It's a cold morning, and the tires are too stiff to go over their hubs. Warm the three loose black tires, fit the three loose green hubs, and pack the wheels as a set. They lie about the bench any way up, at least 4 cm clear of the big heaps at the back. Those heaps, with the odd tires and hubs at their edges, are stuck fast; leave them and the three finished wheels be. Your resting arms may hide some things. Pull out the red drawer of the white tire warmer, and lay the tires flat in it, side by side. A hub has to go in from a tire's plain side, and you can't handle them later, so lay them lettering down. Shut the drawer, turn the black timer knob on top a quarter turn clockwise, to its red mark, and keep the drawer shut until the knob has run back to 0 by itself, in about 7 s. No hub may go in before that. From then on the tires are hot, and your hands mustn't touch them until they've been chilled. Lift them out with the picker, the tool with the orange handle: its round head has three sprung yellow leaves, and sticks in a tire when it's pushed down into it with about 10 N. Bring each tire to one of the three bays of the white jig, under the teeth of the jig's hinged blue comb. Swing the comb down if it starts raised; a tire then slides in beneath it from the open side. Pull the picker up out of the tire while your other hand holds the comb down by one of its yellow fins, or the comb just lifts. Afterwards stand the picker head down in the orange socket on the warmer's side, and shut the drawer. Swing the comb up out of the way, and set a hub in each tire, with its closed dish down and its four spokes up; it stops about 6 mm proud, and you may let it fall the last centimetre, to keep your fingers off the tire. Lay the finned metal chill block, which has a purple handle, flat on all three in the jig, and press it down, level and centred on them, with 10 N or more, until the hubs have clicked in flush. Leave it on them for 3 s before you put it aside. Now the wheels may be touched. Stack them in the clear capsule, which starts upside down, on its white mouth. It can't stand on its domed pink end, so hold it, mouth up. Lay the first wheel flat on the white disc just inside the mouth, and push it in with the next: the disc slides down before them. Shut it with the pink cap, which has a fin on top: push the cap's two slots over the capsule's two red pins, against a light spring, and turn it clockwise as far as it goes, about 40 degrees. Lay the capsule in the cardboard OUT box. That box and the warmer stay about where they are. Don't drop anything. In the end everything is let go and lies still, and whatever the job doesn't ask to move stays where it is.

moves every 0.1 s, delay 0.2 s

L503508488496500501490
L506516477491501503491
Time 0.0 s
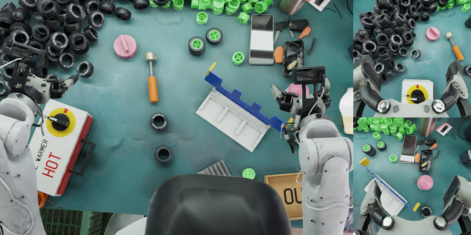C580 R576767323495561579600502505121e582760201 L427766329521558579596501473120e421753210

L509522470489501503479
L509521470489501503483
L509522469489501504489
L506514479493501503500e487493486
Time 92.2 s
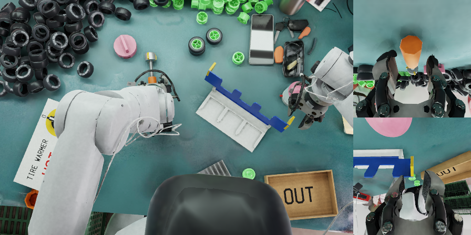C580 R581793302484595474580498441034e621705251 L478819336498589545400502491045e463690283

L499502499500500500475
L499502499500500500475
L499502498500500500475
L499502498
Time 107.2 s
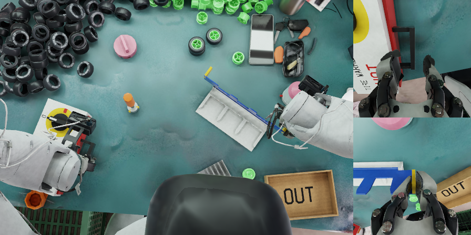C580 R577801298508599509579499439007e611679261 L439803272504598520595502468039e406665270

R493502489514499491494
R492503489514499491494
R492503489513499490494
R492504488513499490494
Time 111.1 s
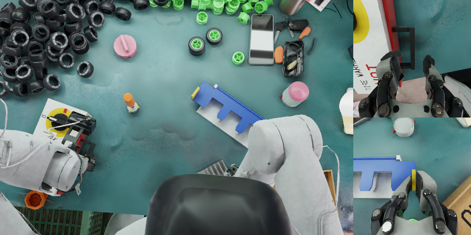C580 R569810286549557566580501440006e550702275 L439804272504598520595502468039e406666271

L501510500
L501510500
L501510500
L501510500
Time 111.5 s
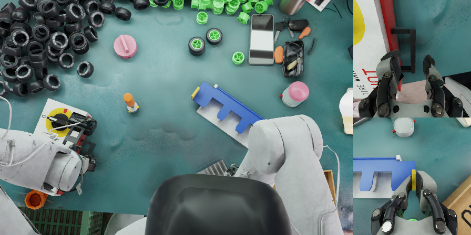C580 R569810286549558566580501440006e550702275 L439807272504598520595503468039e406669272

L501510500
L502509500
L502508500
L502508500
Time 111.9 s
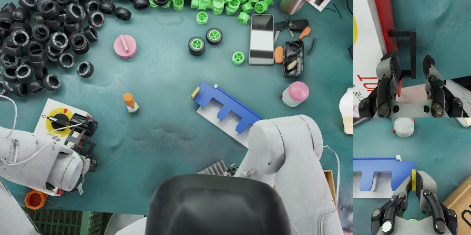C580 R569810286549558566580501440006e550702275 L439811273504598520595503468039e407673273

L501508500
L501507500
L502505500
L502502500499501500461
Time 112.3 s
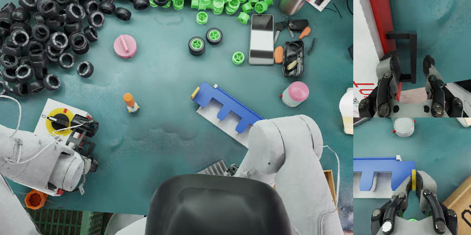C580 R569810286548558566580501440006e550702275 L439814273504598520595503468039e407676274

L502500500499501500461
L502500500500501500473
L501500501500500500490
L501499501500500500489
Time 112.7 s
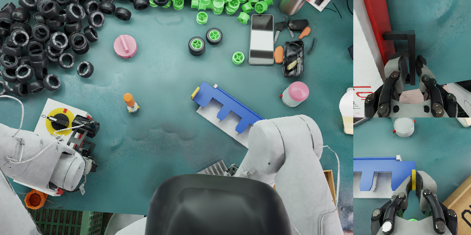C580 R569810286548558566580501440006e550702275 L439815272504598519595502468011e408677275

L501499502500500500489
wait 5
L512500497
L524500494
L536500489
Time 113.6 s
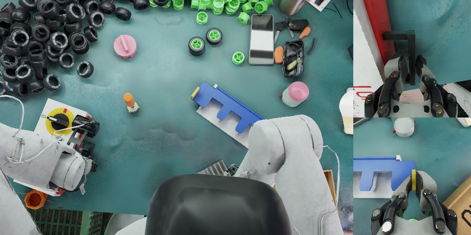C580 R569810286548558566580501440006e550702275 L439815272504598519595502468011e408677275

L539500487
L537500487
L526500491
L522500492
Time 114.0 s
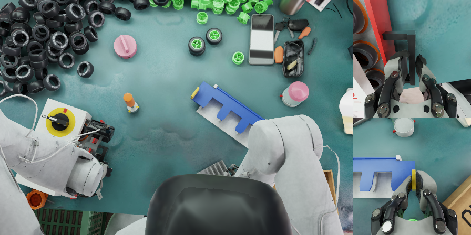C580 R569810286548558566580501440006e550702275 L449815269502598519595504469011e411681277

L520500493e516505508
L520500493e519504509
L517500494
L514500495
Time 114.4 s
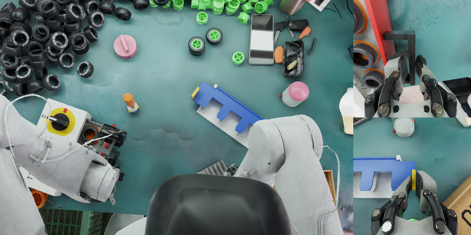C580 R569810286548558566580501440006e550702275 L458815266503598519595503469011e416684279

L512500495
L511500496e516500506
L510500496e519498507
L509500496
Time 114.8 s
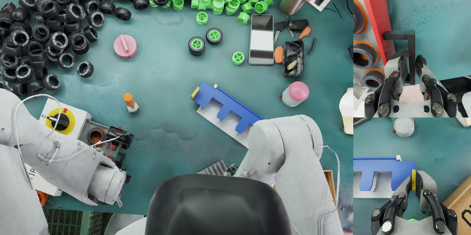C580 R569810286548558566580501440006e550702275 L462815264503598519595503469011e420685281

L508500497
L506500497500501499523
L504500498500501499523e507499502
L502500498500501499520e507499502
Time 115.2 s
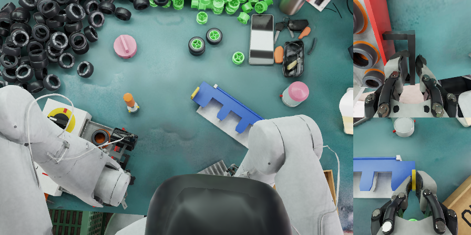C580 R569810286548558566580501440006e550702275 L465815264503598519595503468011e424685283

L500500498500501500505
L499500498
L500500498
L500500498
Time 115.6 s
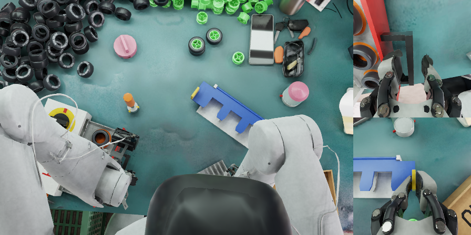C580 R569810286548558566580501440006e550702275 L466815263504598519595502468033e426683283

L500501497
L500501497
L500500497
L499500497
L499501497
L499501498
L500501498
L500501498
L500501498
L500501498
L500501498
L500500498
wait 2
L498481501
L496461504
L494455523504501499505
L493459539507503498505
L493463547508504497508
L492465549508504497505
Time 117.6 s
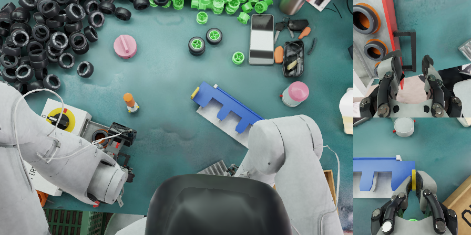C580 R569810286548558566580501440006e550702275 L465804266505598520594502466034e423673281

L492466550508503498508
L492466552508503498505e485471479
L499475547507503498508e488484486
L504484542506502498506
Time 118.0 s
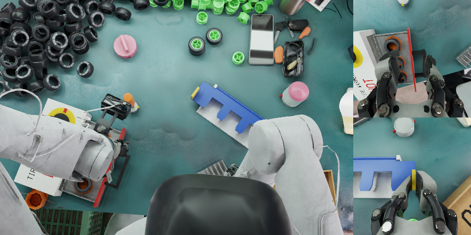C580 R569810286548558566580501440006e550702275 L462789286511595529591501460044e420656274

L509489535505503498500
L506492523504502498500
L506496518503501499505
L507499517503501499505
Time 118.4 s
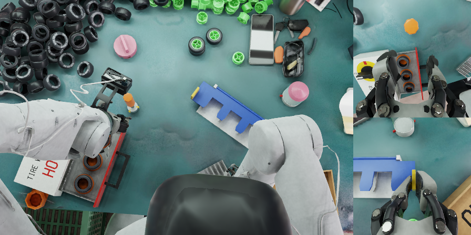C580 R569810286548558566580501440006e550702275 L464784300515592535590502457050e418652271

L509500516
L507500512501501499500
L506500510e499505502
L504500508501501499500
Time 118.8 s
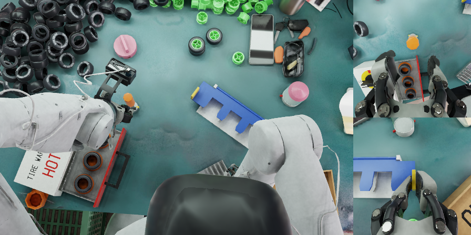C580 R569810286548558566580501440006e550702275 L467783307517591539589502455055e419653272

L504500507
L503500507501500500500
L503500507501501500500
L503501506
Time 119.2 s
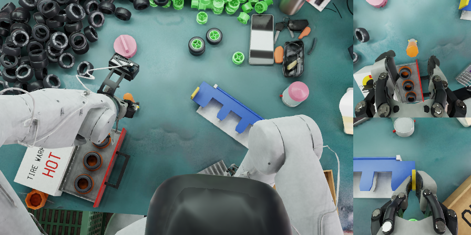C580 R569810286548558566580501440006e550702275 L469783310518590540589502454055e419654273

L502501504
L502501501
hold
hold
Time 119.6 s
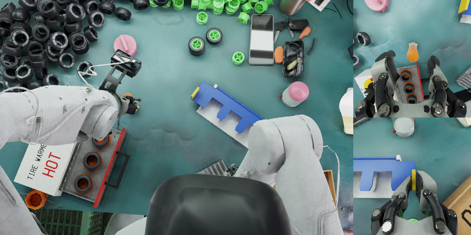C580 R569810286548558566580501440006e550702275 L470783312519590540589502454055e420655274

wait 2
L500504501
L500508501
L501510501
L501510501
L501508501
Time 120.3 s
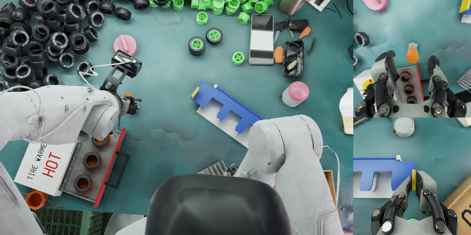C580 R569810286548558566580501440006e550702275 L470785312519590540589502454055e421656275

L501508500
L501509500
L500510501
L499510501
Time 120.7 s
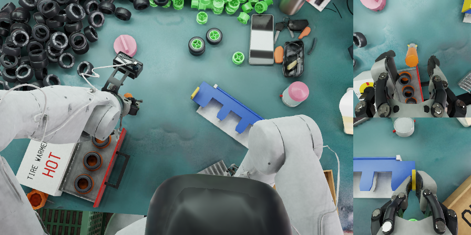C580 R569810286548558566580501440006e550702275 L470788312519590540589502454055e422659276

L500510500
L500510500
L500508500
L500507501
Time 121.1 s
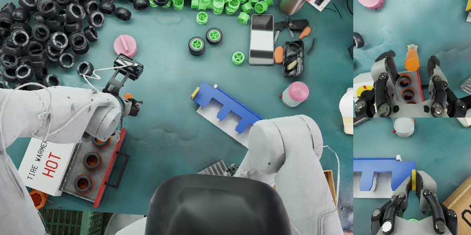C580 R569810286548558566580501440006e550702275 L470792313519590540589502454055e422662278

L500507500e497509502
L500508500e496509502
L499507500
L499504500501500500460
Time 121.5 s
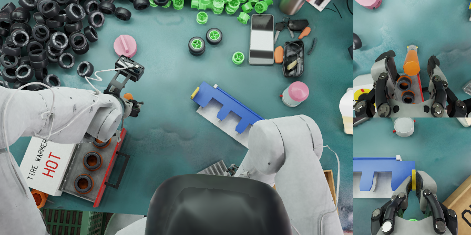C580 R569810286548558566580501440006e550702275 L470795313519590540588502453055e423665279

L500501501501500500460
L500500500500500500460
L500500500500500500473
L500500500500500500473
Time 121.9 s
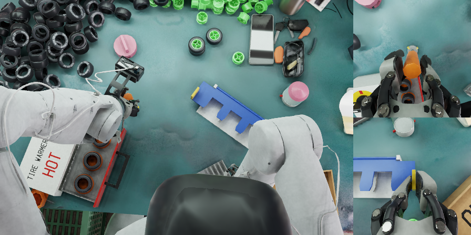C580 R569810286548558566580501440006e550702275 L470796313519589541589503454027e422666279

L500500500500500500473
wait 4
L498482498
L496464496
L489464492501507499490
L483476486501513499490
